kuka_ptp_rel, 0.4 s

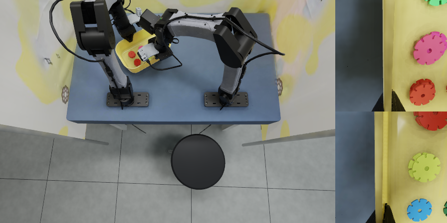R joints 56 101 73 -49 -7 -67, 183 87 78, 1 24 -97, 83 53 14, 3. L joints 1 102 73 -71 6 58, 279 221 74, -17 -11 -98, -82 -53 20, 3. Camera -252 3 852, 22 4 -97, 1 -100 -4

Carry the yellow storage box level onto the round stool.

R: PTP_REL {A1 2.43, A2 -10.29, A3 -9.44, A4 -0.31, A5 0.69, A6 3.99}
R: GRIP(0.0)
L: PTP_REL {A1 -8.04, A2 -6.28, A3 -5.65, A4 0.54, A5 0.62, A6 -6.47}
L: GRIP(0.0)
